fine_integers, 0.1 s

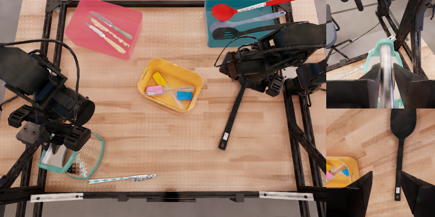R -30 -214 149, 7 12 -99, -40 -91 -14, 39. L -239 303 237, -62 24 -75, 36 93 1, 18. Camera -300 27 831, 27 0 -96, 0 -100 0
-2983,-21443,14924,-29424,6196,-580,3917,-23949,30293,23742,-4374,-23829,-1739,1799

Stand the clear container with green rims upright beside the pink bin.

-2984,-21443,14923,-29441,6173,-588,3996,-24038,30280,23829,-4374,-23829,-1739,0
